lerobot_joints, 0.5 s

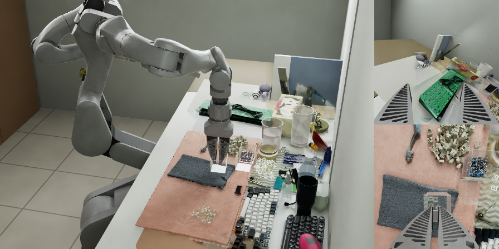R joints 44 -72 -131 -133 46 -67 35, 225 -290 52, -1 0 -100, 95 -30 -1, 12. L joints 142 -17 -8 -167 -17 32 -11, 207 250 165, 92 -2 -39, 12 -94 32, 119. Base. Camera -75 -1878 1071, 10 87 -48, 99 -12 0
{"right_j1.pos": 43.8, "right_j2.pos": -72.0, "right_j3.pos": -131.4, "right_j4.pos": -132.7, "right_j5.pos": 45.9, "right_j6.pos": -67.3, "right_j7.pos": 34.7, "right_grip.pos": 10, "left_j1.pos": 142.1, "left_j2.pos": -17.4, "left_j3.pos": -8.4, "left_j4.pos": -167.2, "left_j5.pos": -16.7, "left_j6.pos": 31.8, "left_j7.pos": -11.2, "left_grip.pos": 99, "forward.pos": 0.0, "left.pos": 0.0, "turn_left.pos": 0.0}

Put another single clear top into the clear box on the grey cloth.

{"right_j1.pos": 44.0, "right_j2.pos": -72.2, "right_j3.pos": -131.4, "right_j4.pos": -132.9, "right_j5.pos": 45.8, "right_j6.pos": -67.3, "right_j7.pos": 34.5, "right_grip.pos": 13, "left_j1.pos": 142.1, "left_j2.pos": -17.4, "left_j3.pos": -8.4, "left_j4.pos": -167.2, "left_j5.pos": -16.7, "left_j6.pos": 31.8, "left_j7.pos": -11.2, "left_grip.pos": 99, "forward.pos": -0.3, "left.pos": 0.1, "turn_left.pos": 0.0}
